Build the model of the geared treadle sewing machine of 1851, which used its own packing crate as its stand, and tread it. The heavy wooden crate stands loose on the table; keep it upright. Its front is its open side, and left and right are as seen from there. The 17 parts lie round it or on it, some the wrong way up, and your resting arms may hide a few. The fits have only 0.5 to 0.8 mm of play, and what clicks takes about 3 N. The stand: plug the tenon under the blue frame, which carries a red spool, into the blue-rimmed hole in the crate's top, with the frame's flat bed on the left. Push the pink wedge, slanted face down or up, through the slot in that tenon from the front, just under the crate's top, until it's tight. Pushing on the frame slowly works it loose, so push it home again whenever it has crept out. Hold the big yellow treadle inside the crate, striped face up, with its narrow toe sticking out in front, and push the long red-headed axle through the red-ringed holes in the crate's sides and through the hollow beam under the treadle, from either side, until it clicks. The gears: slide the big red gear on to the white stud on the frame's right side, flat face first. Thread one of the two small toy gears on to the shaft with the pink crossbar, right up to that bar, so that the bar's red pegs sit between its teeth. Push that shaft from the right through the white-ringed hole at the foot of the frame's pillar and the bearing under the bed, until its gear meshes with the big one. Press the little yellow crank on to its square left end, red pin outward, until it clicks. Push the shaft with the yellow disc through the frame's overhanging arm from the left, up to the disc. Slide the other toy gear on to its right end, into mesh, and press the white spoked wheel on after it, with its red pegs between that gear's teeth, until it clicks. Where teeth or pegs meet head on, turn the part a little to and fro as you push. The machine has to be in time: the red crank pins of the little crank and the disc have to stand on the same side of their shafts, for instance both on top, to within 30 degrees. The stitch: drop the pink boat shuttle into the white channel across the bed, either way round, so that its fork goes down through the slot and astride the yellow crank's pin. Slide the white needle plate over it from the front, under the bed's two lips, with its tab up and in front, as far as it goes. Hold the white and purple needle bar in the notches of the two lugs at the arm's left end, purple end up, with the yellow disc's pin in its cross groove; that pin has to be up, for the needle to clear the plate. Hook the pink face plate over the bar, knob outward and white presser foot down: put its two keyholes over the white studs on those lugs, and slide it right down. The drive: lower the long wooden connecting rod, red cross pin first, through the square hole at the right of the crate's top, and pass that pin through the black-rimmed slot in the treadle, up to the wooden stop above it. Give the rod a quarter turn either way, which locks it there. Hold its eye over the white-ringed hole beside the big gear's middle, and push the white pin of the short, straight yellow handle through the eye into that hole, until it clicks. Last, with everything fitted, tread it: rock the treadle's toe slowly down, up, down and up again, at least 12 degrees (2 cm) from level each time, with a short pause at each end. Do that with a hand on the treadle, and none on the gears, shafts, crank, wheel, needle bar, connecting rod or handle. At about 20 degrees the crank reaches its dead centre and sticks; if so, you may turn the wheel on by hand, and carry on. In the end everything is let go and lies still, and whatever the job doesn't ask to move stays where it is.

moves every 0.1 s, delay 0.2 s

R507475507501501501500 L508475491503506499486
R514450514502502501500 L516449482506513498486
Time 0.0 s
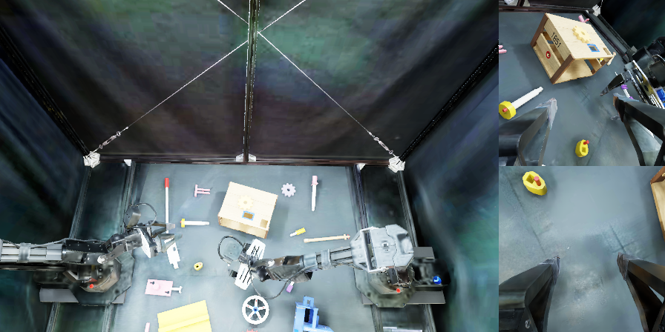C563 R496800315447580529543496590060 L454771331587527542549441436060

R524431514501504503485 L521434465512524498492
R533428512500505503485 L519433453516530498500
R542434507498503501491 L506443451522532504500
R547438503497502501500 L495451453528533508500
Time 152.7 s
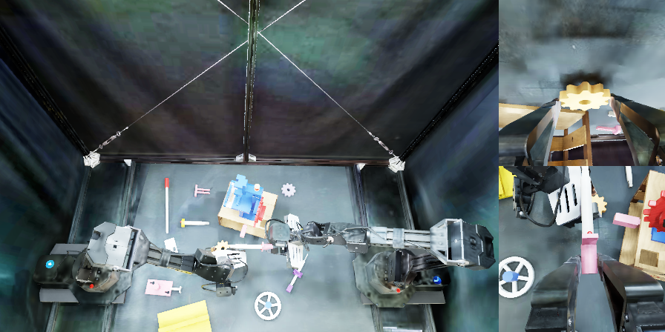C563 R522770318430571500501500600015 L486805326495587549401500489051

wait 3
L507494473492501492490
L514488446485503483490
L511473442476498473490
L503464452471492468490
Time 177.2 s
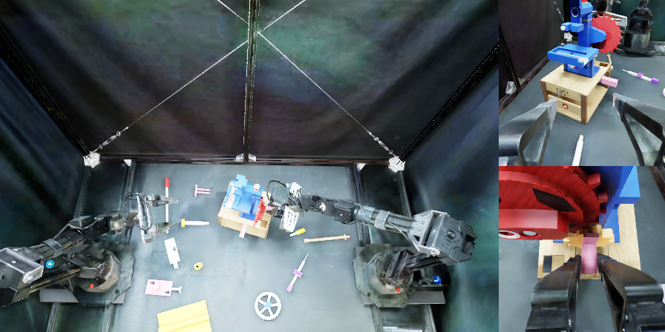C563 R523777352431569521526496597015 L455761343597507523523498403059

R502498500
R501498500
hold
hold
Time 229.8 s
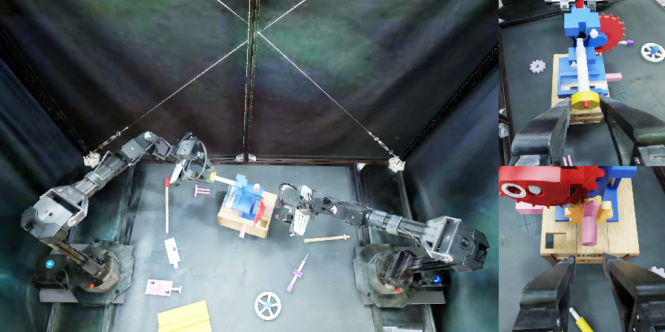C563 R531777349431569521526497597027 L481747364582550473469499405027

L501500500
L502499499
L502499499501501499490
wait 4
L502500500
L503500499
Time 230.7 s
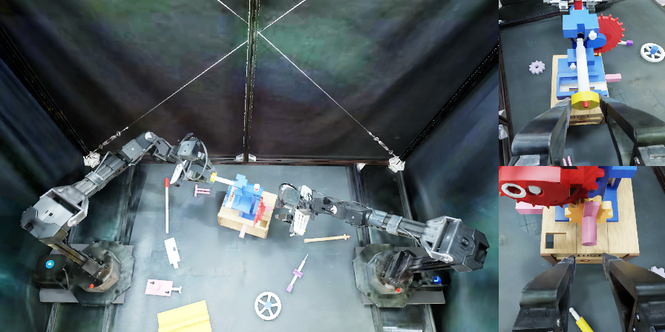C563 R531777349431569521526497597027 L481747364582550472468500405027

L504500498
L504499499499499500490
L505499499
L505500499
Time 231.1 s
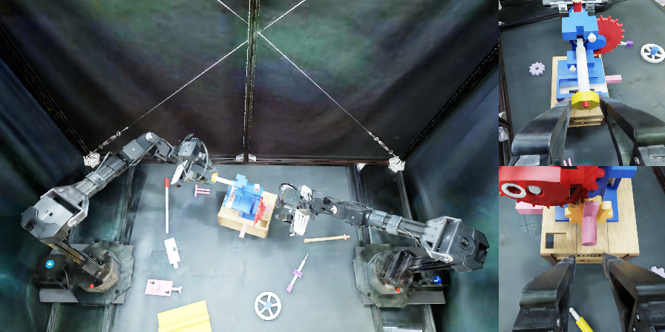C563 R531777349431569521526497597027 L482747363582550472468500405027

L507501498
L508501498
L507500498
L505500499
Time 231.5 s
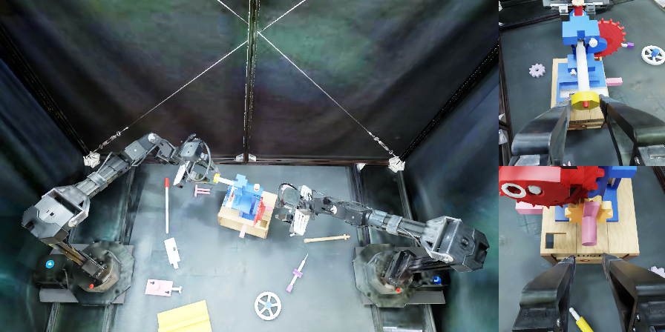C563 R531777349431569521526497597027 L484747363582549473468500405027

L504499499
L503500499
L504500499
L505500499
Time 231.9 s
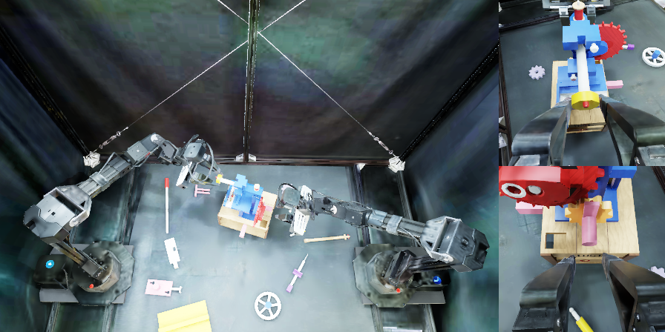C563 R531777349431569521526497597027 L486747362582549473468500405027

L507500498
L507500498
L508500498
L508499498
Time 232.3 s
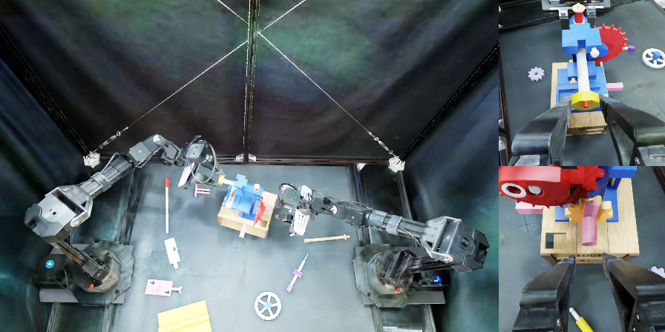C563 R531777349431569521526497597027 L488747362582550473468500405027

L508500498
L508499498
L508500498
L507499498
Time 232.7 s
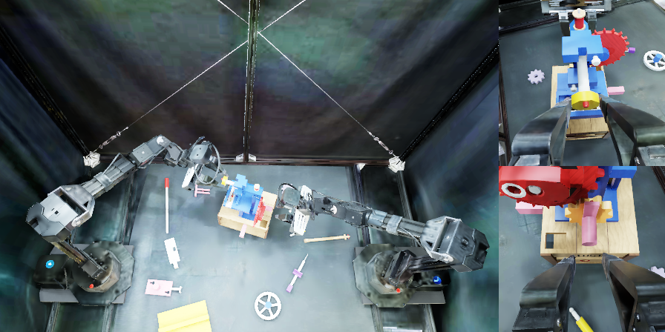C563 R531777349431569521526497597027 L490747361582550473468500405027

L507499498
L508500498
L507500498
L507499498
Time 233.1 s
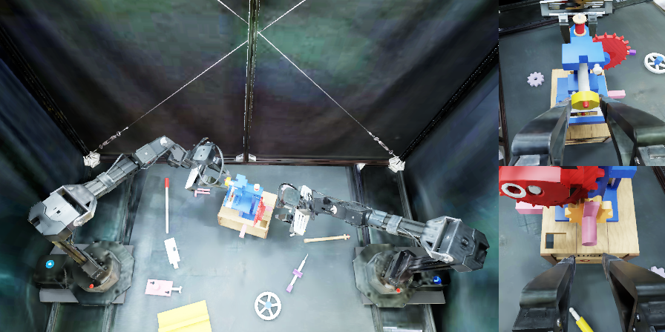C563 R531777349431569521526497597027 L493747360582550472468500405027

L508499498
L506499499
L504499499
L503499500501501499490
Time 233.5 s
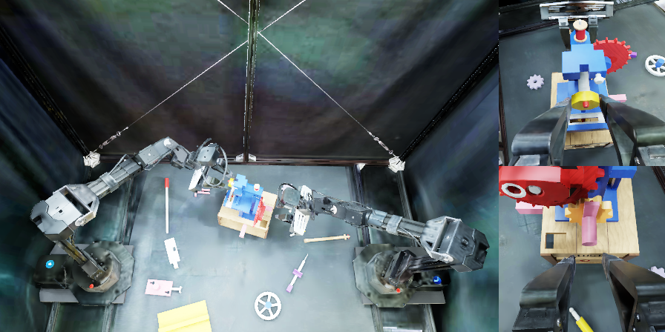C563 R531777349431569521526497597027 L495747359582550472468500405027

L503500499
hold
hold
hold
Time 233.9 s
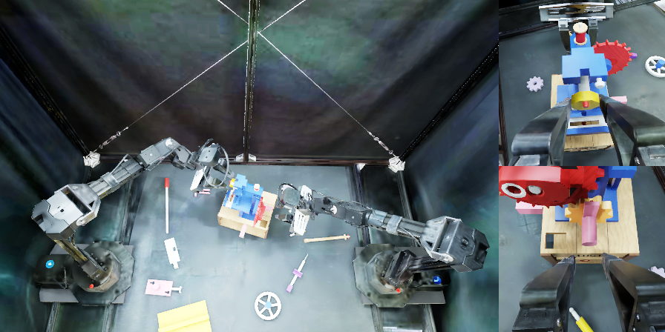C563 R531777349431569521526497597027 L496747359582549472468500405027

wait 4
L498502502500499500514
L496505503500499501511
L495506504500499501507
L494505503497499494500
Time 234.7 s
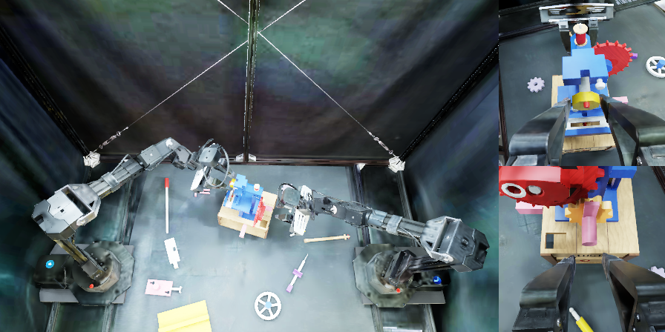C563 R531777349431569521526497597027 L497747359583549472468501405034

L494505501494499487500
L493505503491498483500
L494504502490498482500
L494504502490498482500
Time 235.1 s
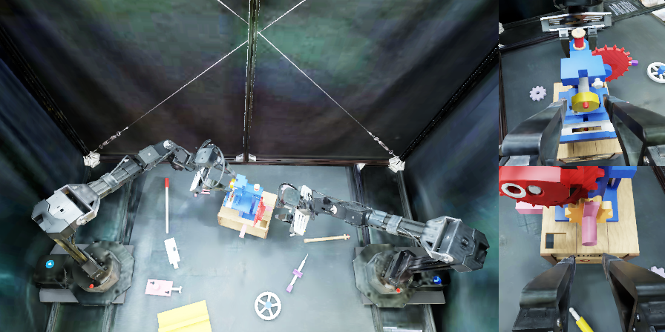C563 R531777349431569521526497597027 L497747359587539471467504406037

L495503502490498482500
L498501501490498482500
L500499499490498481500
L499501499493499488500
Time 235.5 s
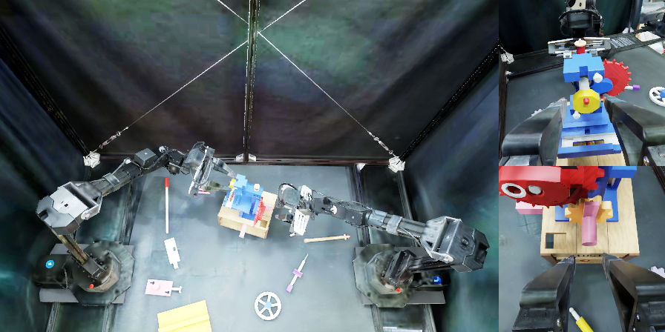C563 R531777349431569521526497597027 L496746359594514469469504405037

L497503499495500495500
L496505499497500500500
L496507499
L496507500
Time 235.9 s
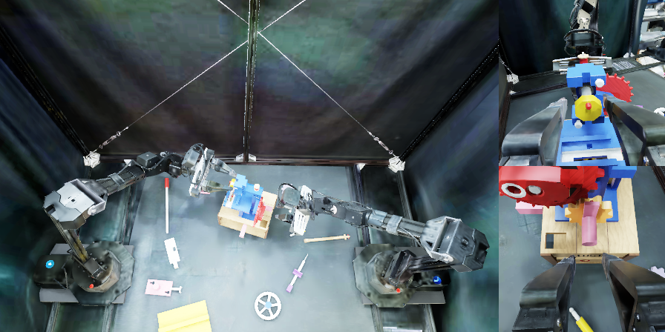C563 R531777349431569521526497597027 L497744360595499470470503405037

L496507499
L497505500
L497503500
L498502500
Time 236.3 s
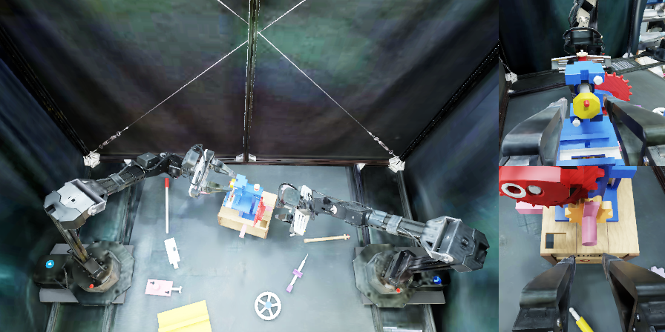C563 R531777349431569521526497597027 L497745359595499470470502405037

hold
hold
hold
hold
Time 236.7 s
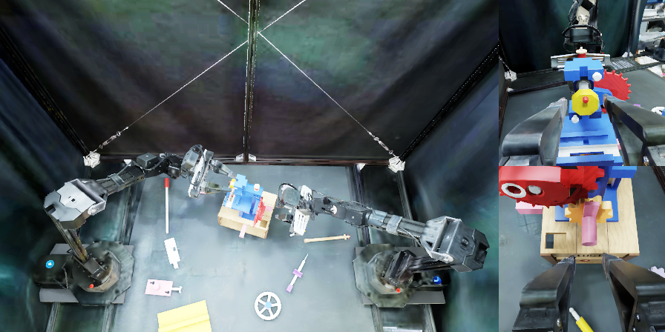C563 R531777349431569521526497597027 L497746359595500470470501405037

L499500500499500499500
L499500500498500498500
L499500501499500498480
L500501501499500499480
L500501501500500500489
L500500501500500500491
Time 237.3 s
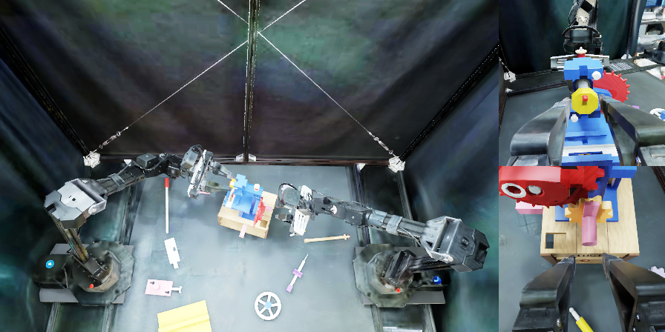C563 R531777349431569521526497597027 L496746359595498470470500405028

L500500501500500500491
L500501501500499500491
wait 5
L502499499500501500490
L505498497501501501490
L507496495502502501490
L508496496
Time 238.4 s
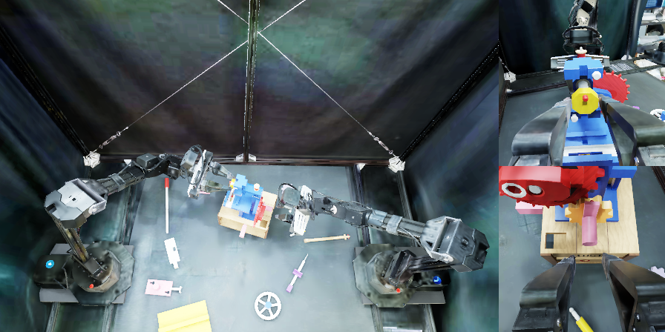C563 R531777349431569521526497597027 L496746359595498470470500405027

L508496496502502502490
L508496496502502501490
L509496496
L510496495
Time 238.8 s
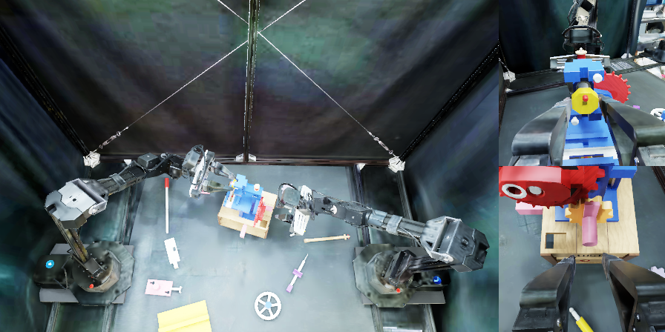C563 R531777349431569521526497597027 L498746359595499469469500405027

L511495496500501500490
L511495495
L512495495
L511495496
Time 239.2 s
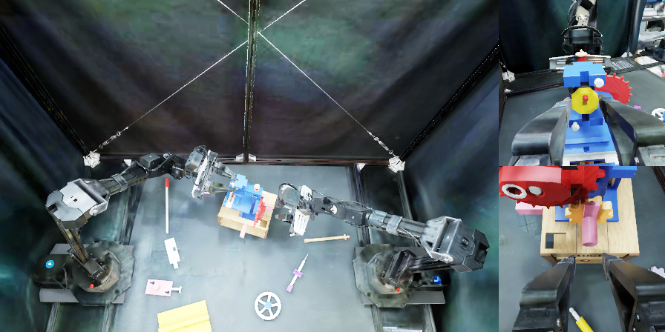C563 R531777349431569521526497597027 L500746358595500469469501405027

L511496496
L510495495
L506498498
L502500500500500499490
